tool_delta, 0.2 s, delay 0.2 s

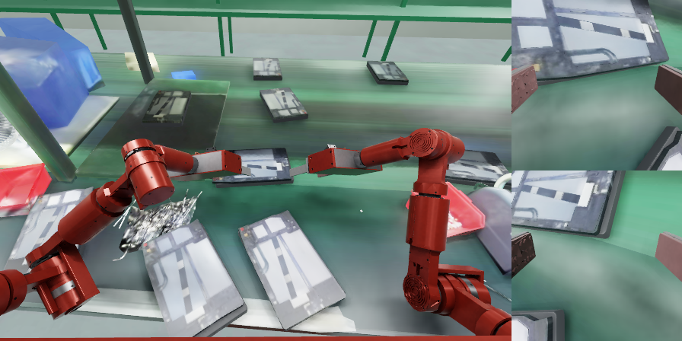R 148 486 478, -49 73 48, 87 37 32, 94. L -65 482 469, 42 73 55, 91 -37 -20, 94. Base. Head 0 45. Camera 569, 0 71 71, 100 0 0

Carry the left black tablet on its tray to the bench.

R500500500500500500500 L500500500500500500500 B518508502 E500499
